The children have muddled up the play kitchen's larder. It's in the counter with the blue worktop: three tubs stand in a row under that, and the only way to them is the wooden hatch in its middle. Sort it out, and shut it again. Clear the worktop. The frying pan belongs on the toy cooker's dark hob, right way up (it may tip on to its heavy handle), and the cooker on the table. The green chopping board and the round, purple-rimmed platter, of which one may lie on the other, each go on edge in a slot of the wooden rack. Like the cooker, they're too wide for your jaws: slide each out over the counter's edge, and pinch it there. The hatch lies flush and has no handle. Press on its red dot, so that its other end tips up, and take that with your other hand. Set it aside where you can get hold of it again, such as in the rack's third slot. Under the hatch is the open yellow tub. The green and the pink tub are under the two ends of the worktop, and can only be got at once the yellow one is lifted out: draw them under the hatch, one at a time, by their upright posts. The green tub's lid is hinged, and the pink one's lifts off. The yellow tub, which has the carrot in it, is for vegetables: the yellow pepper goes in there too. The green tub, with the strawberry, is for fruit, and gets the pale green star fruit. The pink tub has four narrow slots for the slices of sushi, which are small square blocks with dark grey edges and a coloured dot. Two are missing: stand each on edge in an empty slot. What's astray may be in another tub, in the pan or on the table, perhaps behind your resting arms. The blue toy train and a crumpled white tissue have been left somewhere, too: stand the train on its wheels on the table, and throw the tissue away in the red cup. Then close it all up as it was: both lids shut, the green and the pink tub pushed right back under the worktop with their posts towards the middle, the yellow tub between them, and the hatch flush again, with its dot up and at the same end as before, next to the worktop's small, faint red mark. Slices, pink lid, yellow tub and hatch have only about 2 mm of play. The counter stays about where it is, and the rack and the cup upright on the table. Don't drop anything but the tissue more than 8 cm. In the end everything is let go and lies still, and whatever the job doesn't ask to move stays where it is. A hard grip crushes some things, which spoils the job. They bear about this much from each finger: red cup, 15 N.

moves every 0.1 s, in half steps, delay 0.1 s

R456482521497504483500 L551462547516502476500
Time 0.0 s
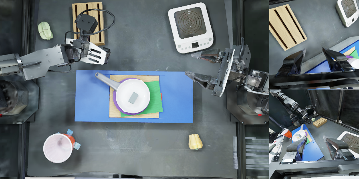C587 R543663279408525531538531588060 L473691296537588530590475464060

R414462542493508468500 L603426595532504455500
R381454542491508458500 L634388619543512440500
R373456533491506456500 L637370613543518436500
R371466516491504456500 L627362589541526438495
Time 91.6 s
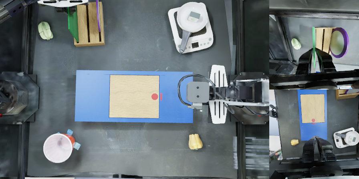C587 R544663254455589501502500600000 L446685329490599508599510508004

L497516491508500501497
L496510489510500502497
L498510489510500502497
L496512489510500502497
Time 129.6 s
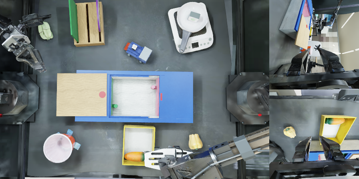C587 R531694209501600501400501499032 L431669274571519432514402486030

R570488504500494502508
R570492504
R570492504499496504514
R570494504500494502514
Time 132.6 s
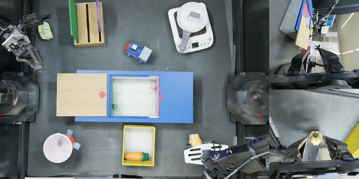C587 R563709209500600500401500490057 L431669274571519432513402486030

R499502504502500500460
R499502504502500500460
R499504504502500500460
R499502504500500500460
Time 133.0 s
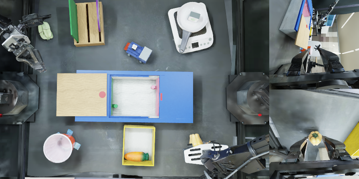C587 R563709209500600500401500490049 L431669274571519432513402486030

R501504504500500500460
R498468502
R494434499
R460408487500502500490
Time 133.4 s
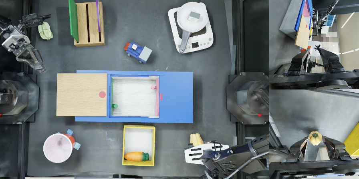C587 R563707210500600500401500490048 L431669274571519432513402486030

R427400475500504502490
R414422479500506502490
R417448488500508502490
R420464490500506502490
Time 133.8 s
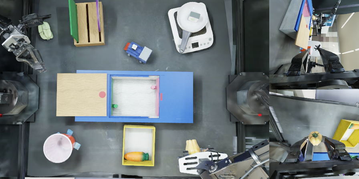C587 R554693206501600501400501492048 L431669274571519432513402486030

R420466490498506502490
R418470494498506502490
R411472497498508502490
R407474498500508502490
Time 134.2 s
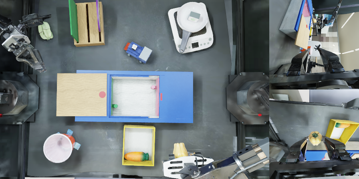C587 R541689204501600501400501495048 L431669274571519432513402486030

R431478500
R430482506499504504490
R419484508497504504490
R409486513499506504490
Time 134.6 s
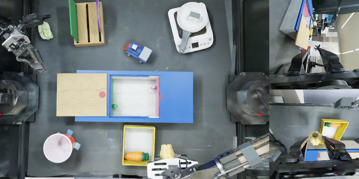C587 R530687203502600501400502498048 L431669274571519432513402486030

R433486513499506504490
R436494517499506504490
R434500517497504504490
R431502521497506504490
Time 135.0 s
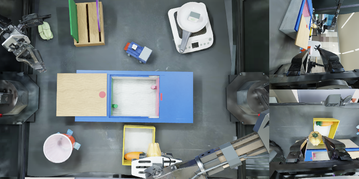C587 R519688205502600501400502501048 L431669274571519432513402486030

R438498520497506504490
R459492513
R474498508
R481502507
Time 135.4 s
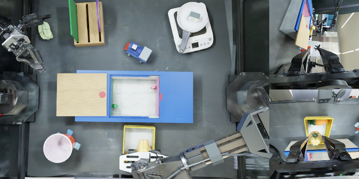C587 R511691207502600501400502503048 L431669274571519432513402486030

R481504507
R480504509
R484504509
R484502509
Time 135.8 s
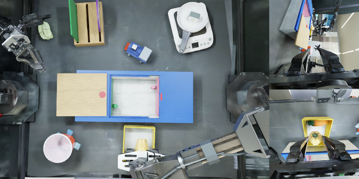C587 R510694207502600501400502503048 L431669274571519432513402486030

R484502509
R486504510
R490498510
R490492508
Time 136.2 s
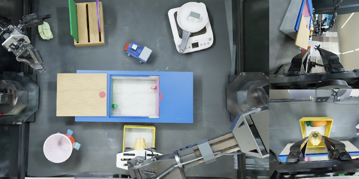C587 R508696207501600501400501503048 L431669274571519432513402486030

R492492509
R492492509
R492490509
R492490509
R492488509
R492490509
R495490507
R495490505
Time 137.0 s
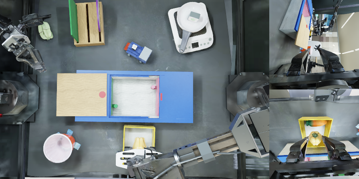C587 R508696208501600500400501503048 L431669274571519432513402486030

R496490501
R496488497
R496490499
R496490499
R498492500
R498490500
R498490500
R498490500
R498490500
R498490500
R498490500
R498490500
R498490500
R498490500
R498490500
R499508506500502502490
R502526513
R504540511
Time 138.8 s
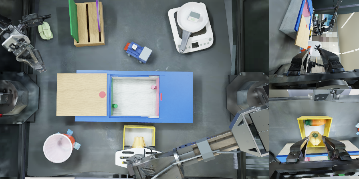C587 R507697209501600500400501504048 L431669274571519432513402486030

R503544509
R504548503
R504554503
R506546503
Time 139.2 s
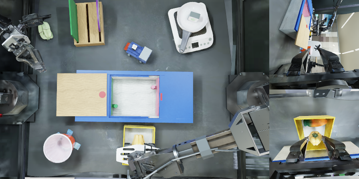C587 R507702210499600499400499504048 L431669274571519432513402486030

R508532503
R508522503503500496514
R506518503503500496513
R506518503503500496511
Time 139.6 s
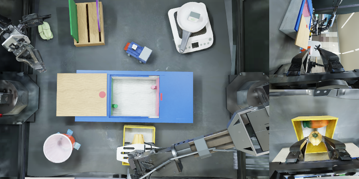C587 R507705210498600499400499504054 L431669274571519432513402486030

R506516503
R505516505
R506516503
R506516503
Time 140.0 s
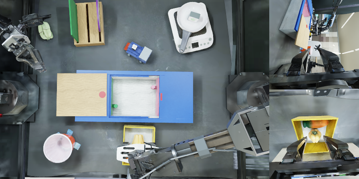C587 R507705210498600499400499504060 L431669274571519432513402486030

R506516503
R506518503
R506516503
R506516503
R504476503 L534510479522514512500
R504438503 L568520461547528524500
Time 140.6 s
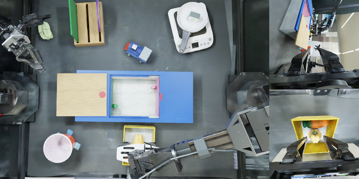C587 R508706210499600500400499504060 L431669274570521432515402485030

R505400515500510502500 L594522447564540529500
R506376525497520508500 L601522446568544530500
R523368557493544515495 L600520452570542528500
R541366582490562521495 L601520455570542528500
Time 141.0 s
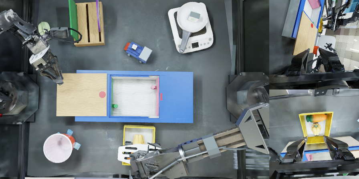C587 R510691213499600500401499512059 L446674265546556432526418450030

R561380596488570522493 L605518457571542526500
R575394596488572520500 L607516456569542526500
R586416590486572520494 L607516456569542526500
R591428585486570520500 L609516456569542526500
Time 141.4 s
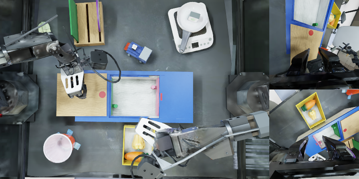C587 R521669229485599496416489553051 L463678255515587452522450416030

R598444578484570520494 L609516458569544526500
R603456573483570517495 L605514457569544526500
R603474564481570517493 L580530469552532517500
R603486560481570517500 L558544480533520508500
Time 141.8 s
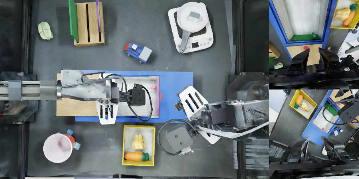C587 R539657243470595496449488585043 L479683247488599488503489401030

R601504552481568517494 L537530498516506499500
R600514546479568517500 L524506504507500495500
R571540533483552513500 L515490505503498492500
R549562523489536506500 L516486503503498492500
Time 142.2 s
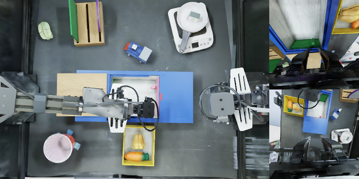C587 R557656251456590499490496599036 L483690245483598499497498400030

R521552510494518501500 L514486502503498492500
R505532505496508497500 L514484500503498492500
R496518501499504496500 L514486502501498492500
R494514501499502494500 L514486502501500492500
